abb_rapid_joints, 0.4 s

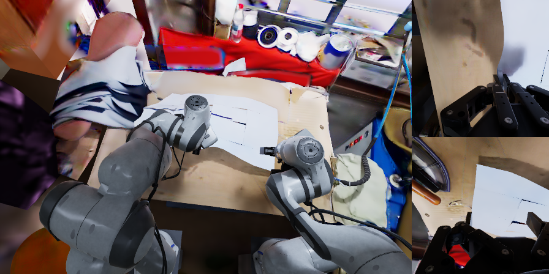R joints 18 -48 -12 -169 -21 141 24, 369 -210 258, 37 -2 -93, 2 100 -1, 88. L joints -31 -11 12 -148 3 136 73, 404 103 173, -1 0 -100, 100 -8 -1, 9. Camera -25 55 1163, 44 2 -90, 7 -100 1
T_ROB_R: MoveAbsJ [17.8,-48.2,-11.6,-169.5,-20.6,141.5,24.4], vmax, fine, tool0;
T_ROB_R: g_MoveTo 87.6;
T_ROB_L: MoveAbsJ [-30.9,-11.2,11.5,-147.6,3.2,135.9,73.3], vmax, fine, tool0;
T_ROB_L: g_MoveTo 9.4;

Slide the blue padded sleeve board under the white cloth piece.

T_ROB_R: MoveAbsJ [16.4,-56.4,-15.2,-168.2,-20.0,131.5,18.0], vmax, fine, tool0;
T_ROB_L: MoveAbsJ [-31.1,-8.3,11.2,-152.6,3.2,143.7,72.6], vmax, fine, tool0;
T_ROB_L: g_MoveTo 0.2;
